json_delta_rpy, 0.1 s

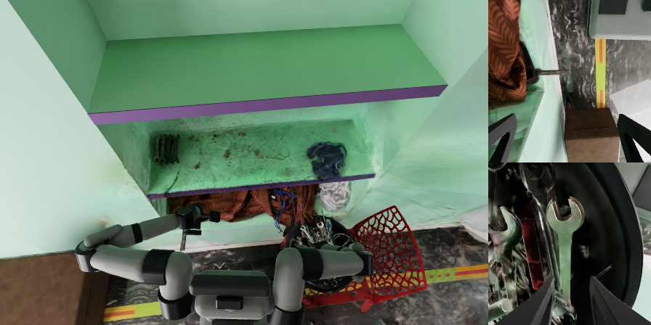R 215 -340 -258, 1 0 -100, -32 95 0, 30. L 309 184 -1, 2 1 -100, -100 -2 -2, 89. Camera -90 -30 1121, 54 1 -84, 3 -100 0

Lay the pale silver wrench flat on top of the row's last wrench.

{"right": {"position": {"x": -0.6, "y": -1.2, "z": -5.4}}}
